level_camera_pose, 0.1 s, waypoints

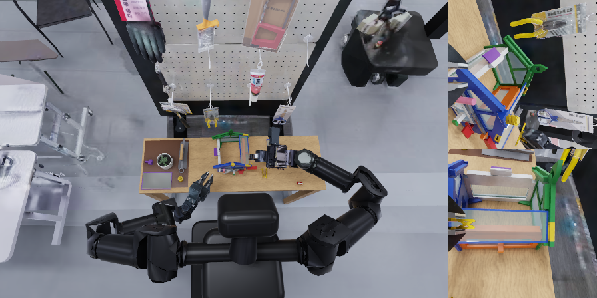R 137 1130 335, -48 85 23, 87 48 5, 13. L -73 1150 246, 46 33 82, 87 0 -48, 17. Camera 1354, 0 95 32, 100 0 0
R534783334452585523587548505013 L482788312546533582587500452017

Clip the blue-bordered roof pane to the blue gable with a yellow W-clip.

R534785335452584524587549504000 L482788311546534582587500451017
